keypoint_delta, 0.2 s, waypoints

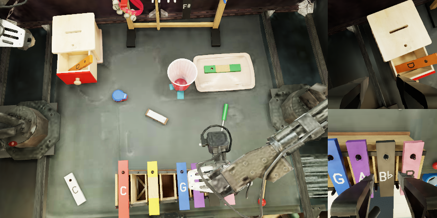R 124 704 0, 0 100 -2, 100 0 6, 39. L -410 618 392, 12 90 41, 96 0 -28, 42. Camera 854, -1 96 28, 100 1 0

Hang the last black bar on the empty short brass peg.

R502503499505500504496500504 L500500500504500499495500501
